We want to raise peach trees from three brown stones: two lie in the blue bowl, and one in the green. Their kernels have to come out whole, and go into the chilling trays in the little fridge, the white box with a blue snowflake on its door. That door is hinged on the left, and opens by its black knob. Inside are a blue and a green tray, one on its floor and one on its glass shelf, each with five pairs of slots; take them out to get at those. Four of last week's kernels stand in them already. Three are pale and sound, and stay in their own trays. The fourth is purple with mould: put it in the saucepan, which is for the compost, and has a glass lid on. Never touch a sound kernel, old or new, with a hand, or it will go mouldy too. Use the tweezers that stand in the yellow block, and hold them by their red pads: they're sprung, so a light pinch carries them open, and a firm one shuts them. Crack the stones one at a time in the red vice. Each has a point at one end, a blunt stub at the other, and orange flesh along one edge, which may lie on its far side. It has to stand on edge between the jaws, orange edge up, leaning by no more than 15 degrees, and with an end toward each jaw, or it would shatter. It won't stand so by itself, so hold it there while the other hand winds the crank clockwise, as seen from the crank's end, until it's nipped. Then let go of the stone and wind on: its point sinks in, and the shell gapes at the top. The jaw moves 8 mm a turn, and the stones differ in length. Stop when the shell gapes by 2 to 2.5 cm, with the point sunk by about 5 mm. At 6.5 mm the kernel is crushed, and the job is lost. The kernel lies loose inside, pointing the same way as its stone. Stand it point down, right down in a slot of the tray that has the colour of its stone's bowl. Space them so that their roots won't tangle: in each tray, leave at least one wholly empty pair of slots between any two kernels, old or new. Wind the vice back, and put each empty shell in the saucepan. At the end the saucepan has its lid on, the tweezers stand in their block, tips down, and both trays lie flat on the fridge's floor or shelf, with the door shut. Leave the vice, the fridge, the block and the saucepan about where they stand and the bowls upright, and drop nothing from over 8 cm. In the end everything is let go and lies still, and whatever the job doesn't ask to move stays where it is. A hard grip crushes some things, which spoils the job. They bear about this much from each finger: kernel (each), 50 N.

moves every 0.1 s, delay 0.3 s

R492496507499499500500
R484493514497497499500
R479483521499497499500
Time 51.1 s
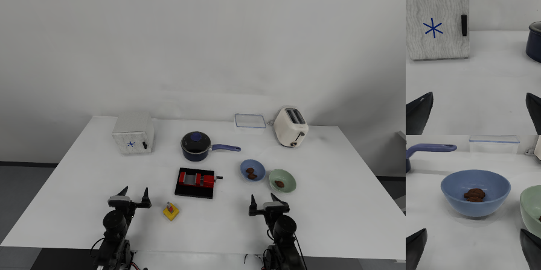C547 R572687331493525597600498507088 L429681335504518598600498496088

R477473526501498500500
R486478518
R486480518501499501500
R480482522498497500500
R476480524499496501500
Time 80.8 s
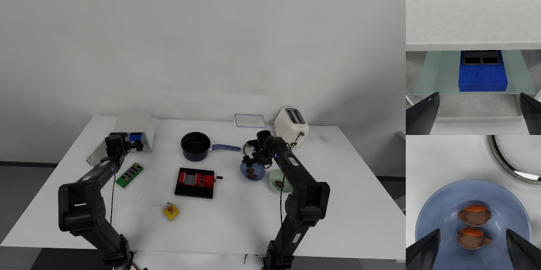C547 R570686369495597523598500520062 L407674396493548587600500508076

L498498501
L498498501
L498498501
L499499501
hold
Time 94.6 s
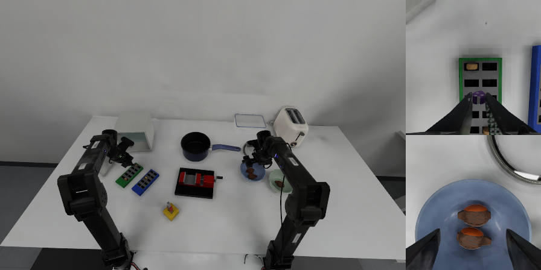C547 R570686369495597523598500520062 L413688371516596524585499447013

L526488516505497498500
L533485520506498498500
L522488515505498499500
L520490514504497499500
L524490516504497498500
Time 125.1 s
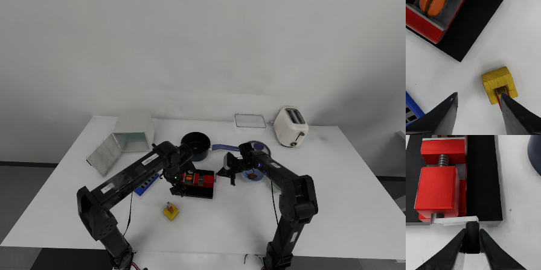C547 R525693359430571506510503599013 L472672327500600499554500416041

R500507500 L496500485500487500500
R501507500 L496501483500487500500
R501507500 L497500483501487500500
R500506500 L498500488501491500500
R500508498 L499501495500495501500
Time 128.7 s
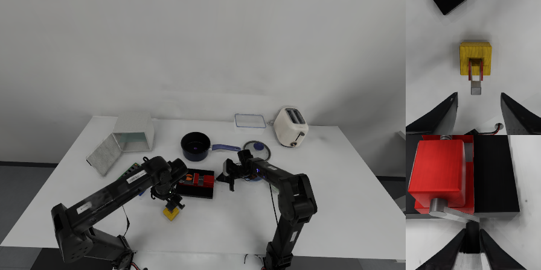C547 R524702355429570505510503599013 L468676313498600498578500437041

R500501498 L499518501
R500501498 L501514502
R501502496 L500512502
R501501497 L500508501
R500501497 L500503501
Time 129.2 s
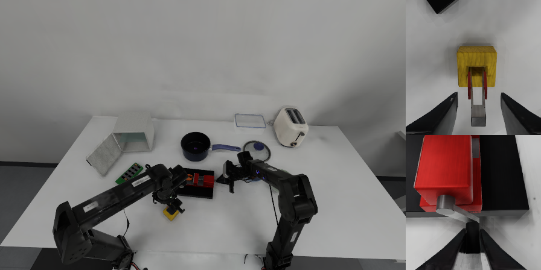C547 R524703354429570506510503599013 L468684314499600499577500436041

R500501495
R500501493
R500501492
R500500491 L499500500500500500473
R500499490 L499500500500500500473
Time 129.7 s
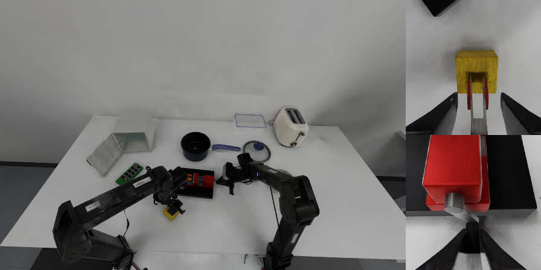C547 R524703352429570507510501599013 L468686314500600499577500436041

R501499491 L499500500500500500485
R500498492
R500498494
R500498495
R499498495 L500500500500500500506
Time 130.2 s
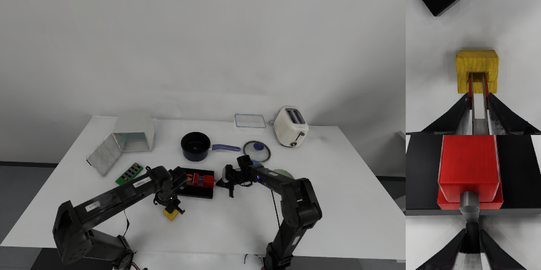C547 R524704350430571507511500599013 L468686314500600499577500436018

R499498495
R500498496
R500498496
R499498496
R498498497
R499498499
hold
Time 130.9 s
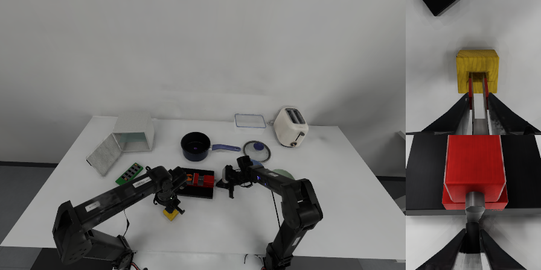C547 R524704348430571507511501599013 L468686314500600499577500436018

hold
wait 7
R499499499 L500486499
R499498498 L500471499
R499498496 L499463499
R498497494 L498464498
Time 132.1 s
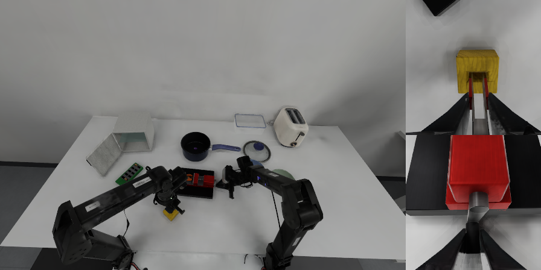C547 R524704348430571506510502599013 L468683314500600499577500436018

R498496494 L498478497
R499496494 L498492497
R499496495 L501497512498499495500
R498495495 L506494528498498489500
R499496497 L507495524499499490500
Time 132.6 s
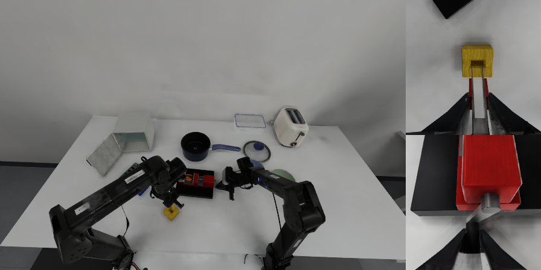C547 R523703345430571505510502599013 L467672314500600500577500436018

R499496498 L509496524499500489500
R499496498 L510494529498499487500
R499495497 L510493535498498485500
R499495498 L512493534498499484500
R499495497 L512493535498500484500
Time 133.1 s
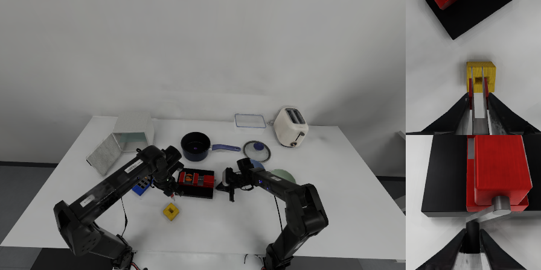C547 R523702343430571505510502599013 L469670327515599498579487440018

R499495497 L512493533499500485500
R499495499 L509495520499500490500
R499496499 L508495515499500491500
R499495499 L507496516499500491500
R499495499 L507496517499500491500
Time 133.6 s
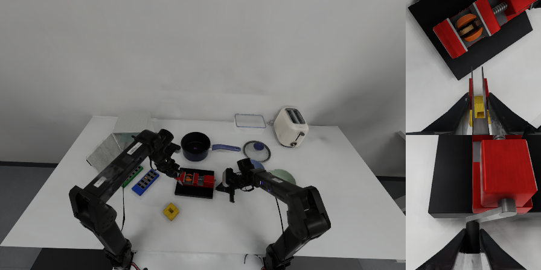C547 R523701342430571506510502599013 L473668343535594496576470443018

R499495499 L507496514499500492500
R499496499 L507496511499500493500
R499496499 L505497509499500495500
R499496500 L505498508499500495500
R499496500 L505498507499500495500
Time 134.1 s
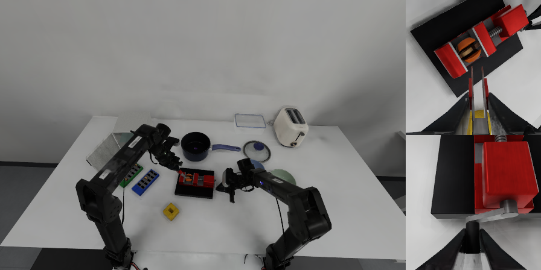C547 R523700342430571505510502600013 L475666349544590496573461444018

R499496500 L505498507499500495500
R499496499 L504498505499501496500
R499495499 L504499502487480498500
R499495499 L503499500476459499500
R499496500 L503499499469447500500
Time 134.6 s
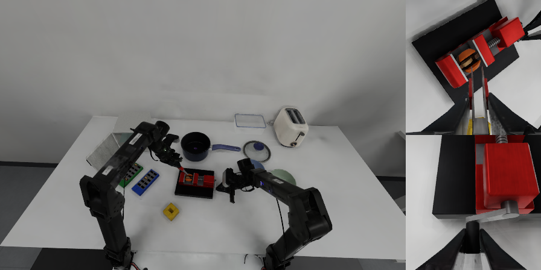C547 R523700341430571506510502600013 L476666353548588496572458445018

R499497501 L503499500467443500500
R499498501 L503499500466442500500
R499498501 L502500500466442500500
R499498501 L502500500466442501500
R499498501 L501500500466442501500
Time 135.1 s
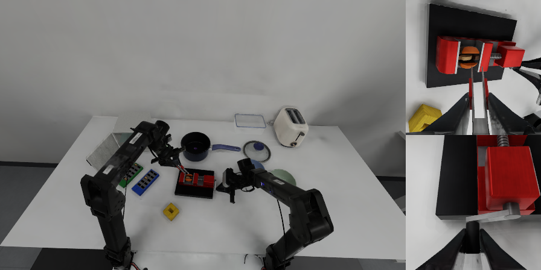C547 R523699341430571506510502600013 L476665353549587495584454528018

R499498501 L501500500467442501500
R499498501 L501500500467442502500
L501499500478463501500
L501500499490484500500
L501500499496496500500
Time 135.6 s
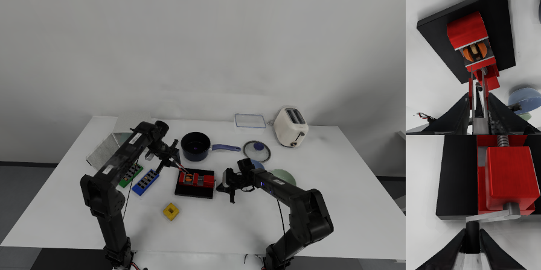C547 R523699341430571505510502599013 L476666353550587496523492597018

hold
hold
L501501498
hold
hold
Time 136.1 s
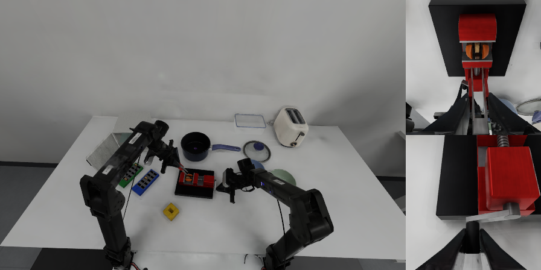C547 R523699341430571505510502599013 L476665353550587496510499599018

hold
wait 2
L499505501
L499509501
L499511501
L499506502
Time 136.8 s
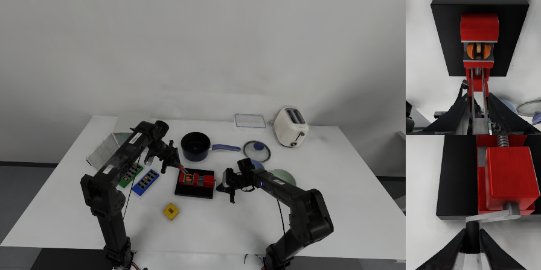C547 R523699341430571505510502599013 L476666353550586494510501600018

L499505502
L499506502
L499507502
L498507503
L499505502
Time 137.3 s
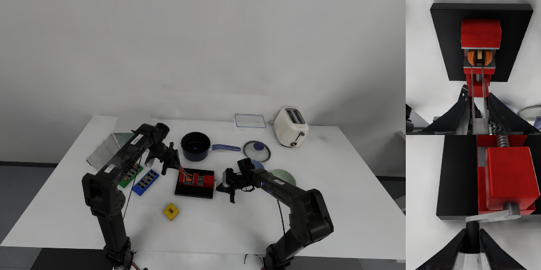C547 R523699341430571505510502599013 L476670353550587493509502600018

L499502501
hold
hold
hold
L499499502501501500504
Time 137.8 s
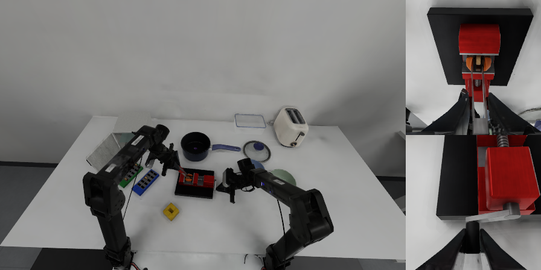C547 R523699341430571505510503599013 L476672354550587494509502600018

L499499502
L499499502
hold
hold
hold
hold
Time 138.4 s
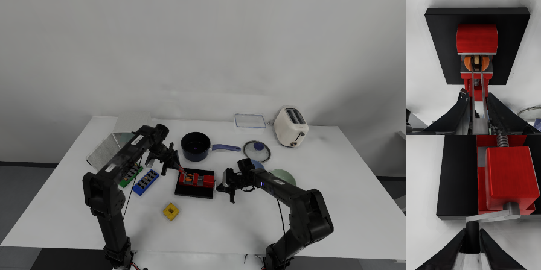C547 R523699341430571505510503599013 L476671354550586495510500599017

L500500499
hold
L499504499
L499507499
L499508500
L499507501
L499507501
L499506500
L499504500
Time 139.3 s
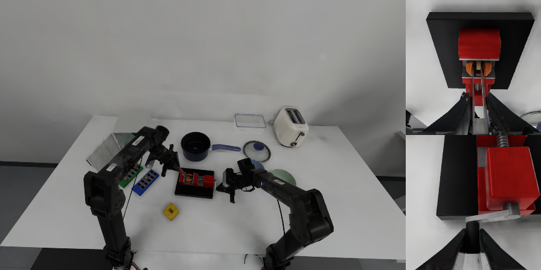C547 R523699341430571505510503599013 L475675354549587493510502599017

hold
hold
hold
hold
hold
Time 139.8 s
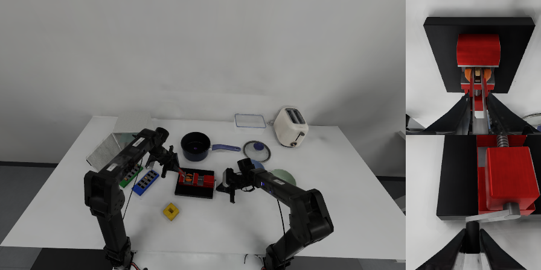C547 R523699341430571505510503599013 L475676354550587494510501599017

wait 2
L500500500501500500490
hold
L500500500500500500491
L500500500500500500491
L500500500500500500492
hold
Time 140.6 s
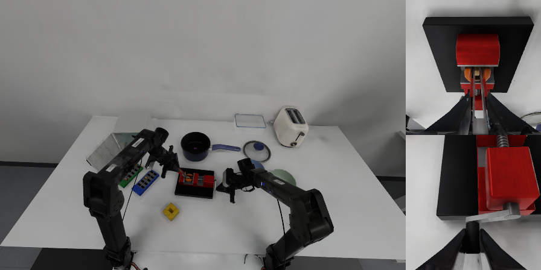C547 R523699341430571505510503599013 L475676354550586495510500599016

hold
L500495500
L500490500
L500487500
L500487500
L500482499
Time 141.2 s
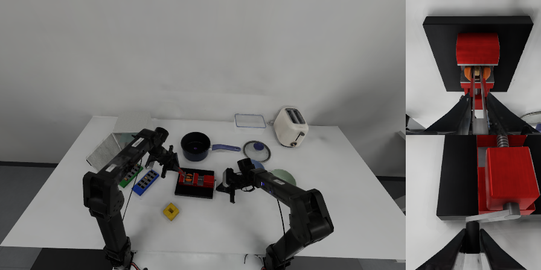C547 R523699341430571505510503599013 L475674354550586495510500599016

L500478499
L500486499
L500497499
L500502499
hold
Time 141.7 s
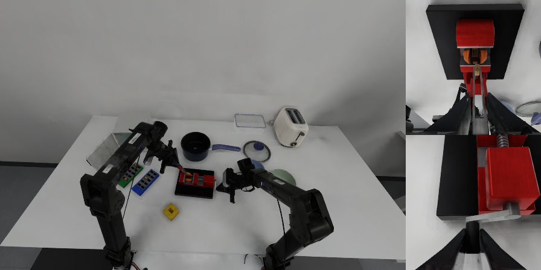C547 R523699341430571505510503599013 L475666354550586496510499599016

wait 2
R500505503
R501509506
R501514515
R502518524
R503512531503501498490
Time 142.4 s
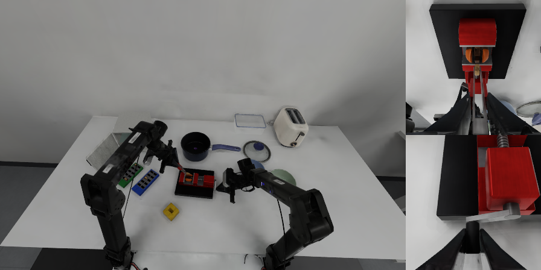C547 R523699341429570504510504599013 L475666354550586495510500599016

R504505534504501498490
R504495534504501498490
R503486533505501498490
R502477524503501499490
R502475512
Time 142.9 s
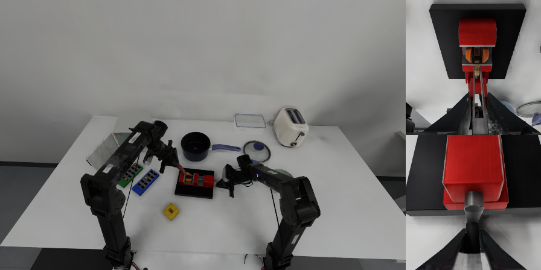C547 R524704351429571503510506599013 L475666354550586495510500599016

R502479501497501499490
R501478496
R501480488
R501483484
R501491480500502497490
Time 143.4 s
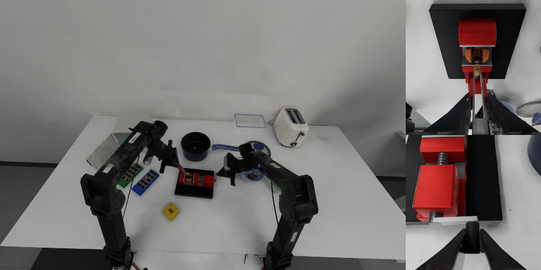C547 R525690358429570505510502599013 L475666354550586495510500599016

R501497479501502497490
R501505480502502497490
R501511481502502497490
R501518484501502497490
R501524486500502497490
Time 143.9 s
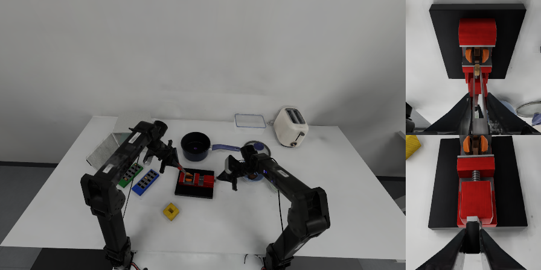C547 R523685347428570504510504599013 L475666354550586495510500599016

R502529492500502497490
R502532499500502497490
R503531509500502497490
R503531517501502497490
R504524526502502497490 L495498495502502508490
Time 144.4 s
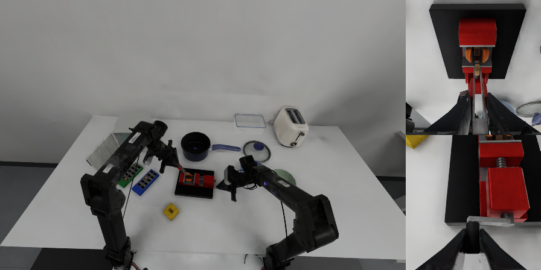C547 R523694340428570505510503599013 L475666354550586495510500599016

R505519531503502497490 L491496489505504516490
R505508534504501497490 L487495485506505520490
R505500536504501497490 L485493485507505521490
R504490534504501498490 L484495487507505521490
R503481531505501499490 L483497488507504521490
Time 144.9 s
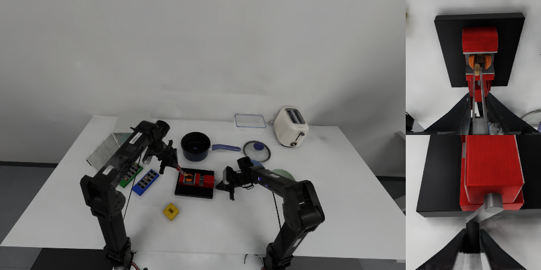C547 R524704347429570502510507599013 L473665351536593497515497599016

R502475517 L482499491507504521490
R501477505 L481502493507504522490
R501478497 L480506495507505522490
R501477492 L480507497508505522490
R501482486 L479508499508505522490
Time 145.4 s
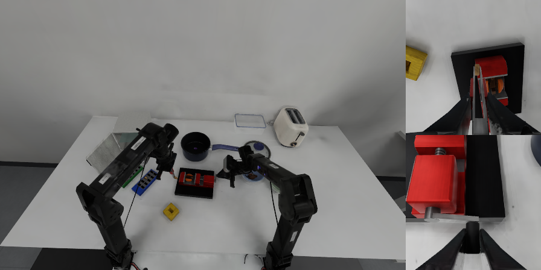C547 R525694359429570506510501600013 L466664346505600507525492597016

R501487482499502497490 L480508501509505522490
R502494485500502497490 L480508503509504522490
R502499489501502497490 L481508505509504521490
R502501498502502497490 L484508507509505521490
R503501503503502497490 L486508508509505521490
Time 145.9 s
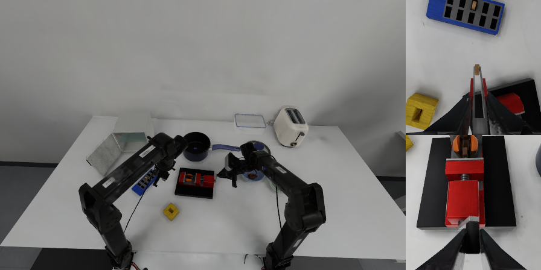C547 R524685351428570504510505599013 L458669344472594518536492593016

R503501505503502497490 L490508510509505522490
R503501505502502497490 L492509512509505522490
R503501505502502497528 L495509515509505522490
R503501505502502497528 L496508516508505522490
R504503505502501497521 L498509516508505522490
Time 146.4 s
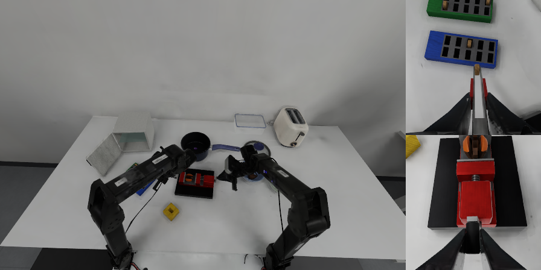C547 R524685349429570504510504599013 L454675347446578533546495589016

R506509502499501496500 L498509514509506522490
R509502502499501496500 L498508509506504514490
R509494500500501497500 L498506505504502506490
R508489500 L498505503502501502490
R507491499 L498506502
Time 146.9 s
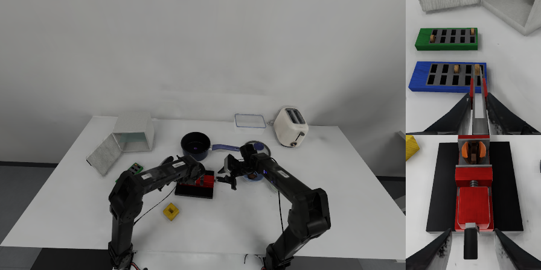C547 R523683349429570505510502599040 L453681353429554545554501584015

R506493499 L498505502
R505494498 L498504502
R504493499 L498503502
R504493499 L498503501
R505493499 L498503501
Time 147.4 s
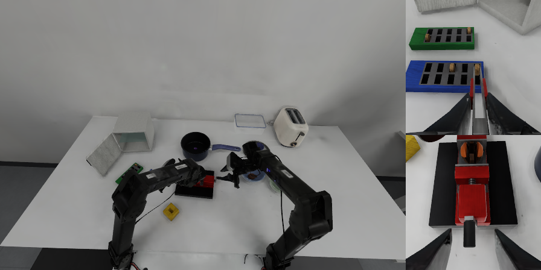C547 R526679349430571506511502599040 L454684354429554546554499584015

R504496499 L497502501
R502498499 L497500501
L497499501
L498498501
L498498501
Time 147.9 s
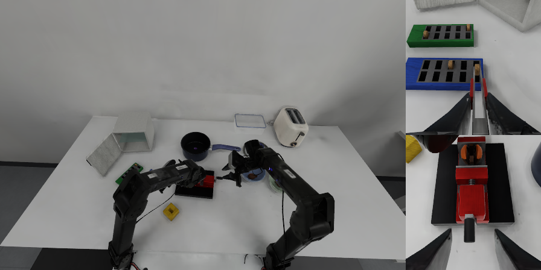C547 R527677349430571506511502599040 L454685354429554546554499584016

L498499500
L498499500
hold
hold
hold
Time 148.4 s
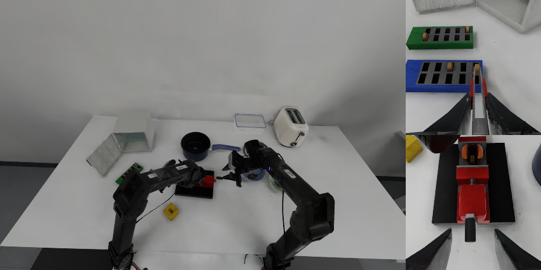C547 R527676349430571506510502599040 L453685354429552547555500584016

hold
L501503499
L501506498
L501506498
L501503500
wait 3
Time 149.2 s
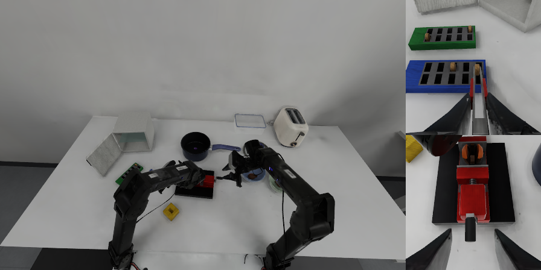C547 R527676349430571506510502599040 L453686354428552546555502584016

hold
L502501500
L503500500
L503500500
hold
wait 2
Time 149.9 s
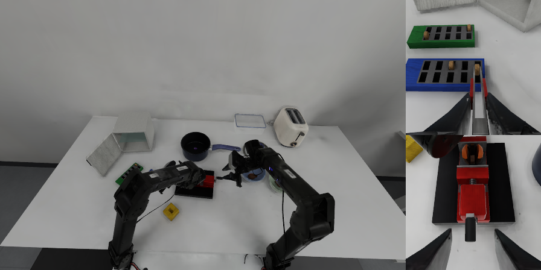C547 R527676349430571506510502599040 L453687354428552546554500584016

L500502499
L500506499500501500490
L500508499
L500508500
L500508501
L500508501
L500505501
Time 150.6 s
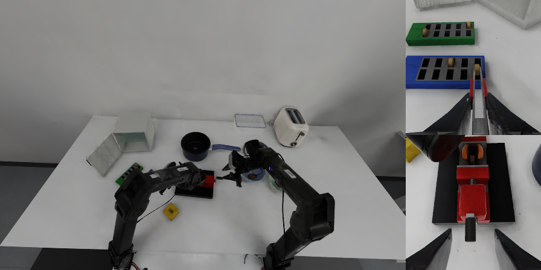C547 R527676349430571506510502599040 L453689354429552547555500584016

L500502500
hold
hold
L500501500500500500509
hold
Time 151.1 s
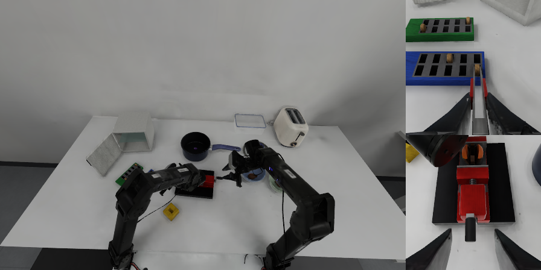C547 R527676349430571506510502599040 L454691354429552547555500584016

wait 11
L502495499
L505490497
L506485496
L505483495
L505476493499500500500
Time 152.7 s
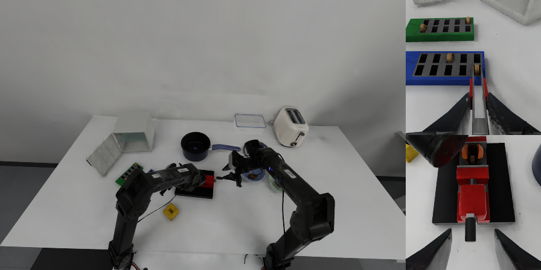C547 R527676349430571506510502599040 L454689353429552547555500583017

L506469490498501499500
L505476488493507498500
L503488486489513498500
L504496486486516498500
L507499486485517497500
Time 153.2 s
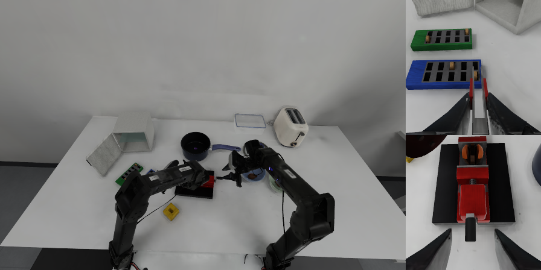C547 R527676349430571506510502599040 L457679351431553549559501581017

L507499486485518497500
L507499486485518497500
L507499486486518497500
L507499485486518497500
L507499485486519497500
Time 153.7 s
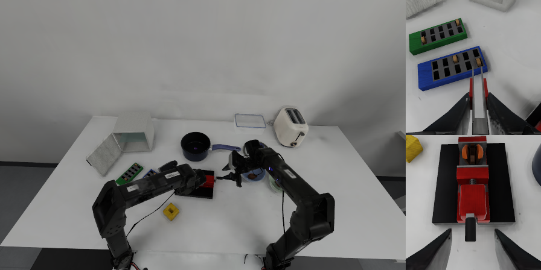C547 R527676349430571506510502599040 L459677344446566553578515561017

L507499485486519496500
L508499486486519496500
L508498485486518496500
L508498485486518496500
L507498484486518496500
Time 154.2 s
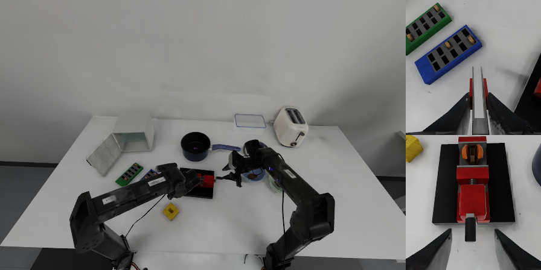C547 R527676349430571506510502599040 L460676337463578550592523531017

L507498484486519497500
L506498484486519497500
L507497484486519496500
L507496485486518495500
R485502500499500497529 L507496486488516496500
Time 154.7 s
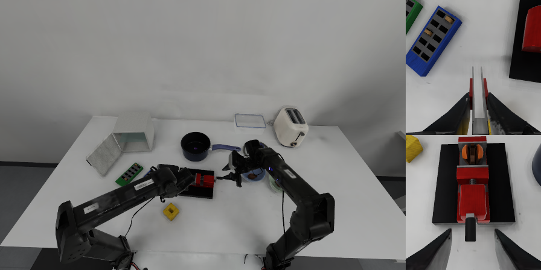C547 R527676349430571506510502599040 L463676329478589539597524498017

R470504501499500495529 L507496488490515496500
R465506502499500493516 L507496489491513496500
R466508503499501492500 L507495490491512495500
R467508505500502492500 L507495489491512495500
R467508504500502492500 L506496489491512496500
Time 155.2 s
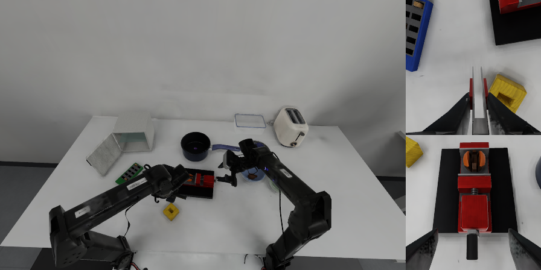C547 R518677349433574504508502600068 L464675323488596525594519471017

R466508504499502492500 L506496489491513496500
R466508504499502492500 L507496489491513496500
R470509502499502492500 L507496490492511495500
R482507502499502494500 L506496493495507496500
R486507502500502495500 L505496495496506496500
